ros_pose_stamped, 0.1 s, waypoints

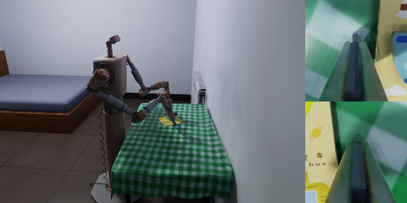R 518 -4 26, 41 14 -90, 37 -93 3, 0. L 443 193 20, 1 -2 -100, 48 -88 2, 0. Camera 513 -1776 863, -10 93 -34, 99 10 0
right_pose: {position: {x: 0.5178, y: -0.0041, z: 0.0256}, orientation: {x: -0.956, y: -0.189, z: -0.222, w: 0.030}}
right_gripper: {position: 0.0000}
left_pose: {position: {x: 0.4435, y: 0.1932, z: 0.0198}, orientation: {x: 0.969, y: 0.248, z: 0.005, w: 0.010}}
left_gripper: {position: 0.0000}

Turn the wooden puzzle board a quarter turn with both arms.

right_pose: {position: {x: 0.5178, y: -0.0041, z: 0.0236}, orientation: {x: -0.955, y: -0.191, z: -0.223, w: 0.033}}
left_pose: {position: {x: 0.4434, y: 0.1930, z: 0.0167}, orientation: {x: 0.970, y: 0.242, z: 0.009, w: 0.014}}
